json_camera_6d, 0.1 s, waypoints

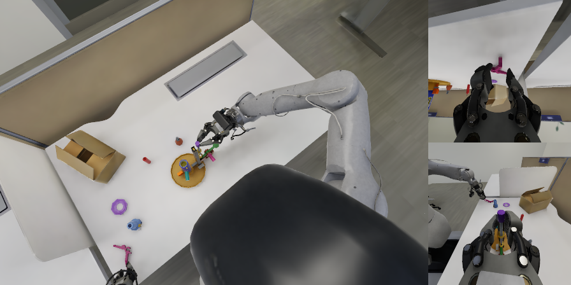R -52 0 760, -80 57 -18, -60 -76 24, 15. L -358 521 843, -22 -7 97, -87 46 -16, 27. Camera 1007, 0 -30 -95
{"right": {"position": [-0.052, 0.000, 0.760], "rotation": [0.000, -0.303, -0.953, -0.603, -0.760, 0.242], "gripper": 0.015}, "left": {"position": [-0.358, 0.521, 0.843], "rotation": [0.440, 0.883, 0.165, -0.870, 0.464, -0.165], "gripper": 0.027}}

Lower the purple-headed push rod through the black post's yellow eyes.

{"right": {"position": [-0.052, 0.004, 0.772], "rotation": [-0.001, -0.301, -0.954, -0.606, -0.758, 0.240], "gripper": 0.000}, "left": {"position": [-0.358, 0.521, 0.842], "rotation": [0.439, 0.883, 0.165, -0.871, 0.463, -0.165], "gripper": 0.026}}
